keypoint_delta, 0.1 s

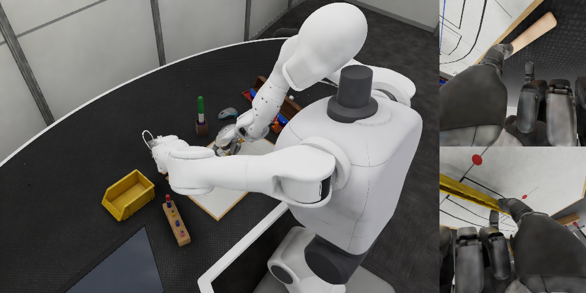R 14 1075 939, -5 99 -14, 84 -3 -54, 8, tips -46 -88 191, -46 -104 192, -28 -79 95, -8 -80 88, 11 -87 81. L -196 1060 932, 9 99 10, -73 0 68, 34, tips -50 78 191, -49 121 192, -26 85 90, -5 87 85, 13 92 75. Camera 1111, 0 73 69, 100 0 0

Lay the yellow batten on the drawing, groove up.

R501512500507500495493500503t500500500 L500500500497500503503500497t500500500i500500500
